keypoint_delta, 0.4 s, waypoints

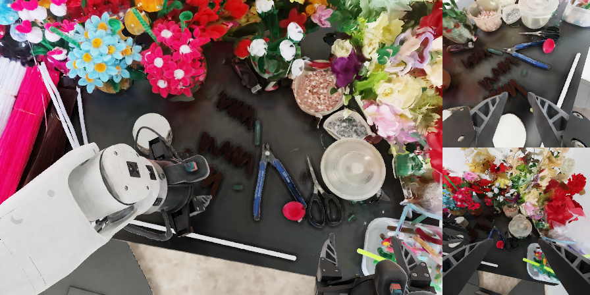R 188 890 100, 0 60 80, 100 5 -3, 82. L -34 1019 207, 47 87 16, 30 1 -95, 36. Camera 1059, 0 97 26, 100 0 0

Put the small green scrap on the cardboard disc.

L554498520491499481519499463
